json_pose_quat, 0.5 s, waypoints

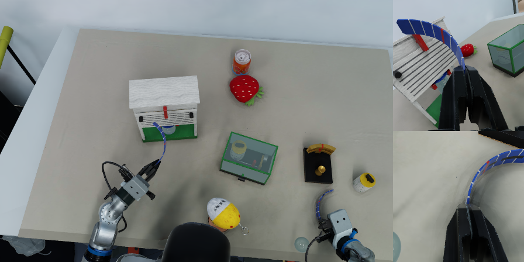R 196 -352 22, 66 31 -69, 44 -90 1, 2. L 283 137 189, 81 -59 2, -53 -74 -41, 2. Camera -34 12 1058, 44 3 -90, 7 -100 1
{"right": {"position": [0.196, -0.352, 0.022], "rotation": [0.083, -0.894, -0.208, -0.387], "gripper": 0.002}, "left": {"position": [0.283, 0.137, 0.189], "rotation": [0.073, 0.608, -0.351, 0.709], "gripper": 0.002}}

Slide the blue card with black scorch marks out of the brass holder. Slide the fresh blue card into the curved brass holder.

{"right": {"position": [0.192, -0.355, 0.019], "rotation": [0.078, -0.897, -0.207, -0.383], "gripper": 0.000}, "left": {"position": [0.275, 0.083, 0.207], "rotation": [0.056, 0.452, -0.612, 0.647], "gripper": 0.000}}
